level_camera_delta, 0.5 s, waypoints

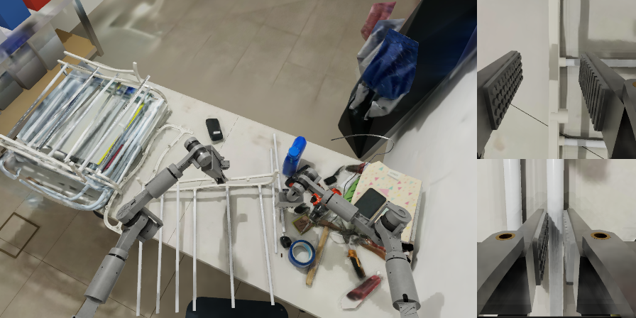R 223 1281 476, -2 99 17, 100 1 3, 10. L -29 1137 562, 31 94 14, 6 13 -99, 42. Camera 1307, 2 87 49, 100 -2 0

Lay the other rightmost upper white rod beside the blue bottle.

R504503500500498500490 L500500500500500500502
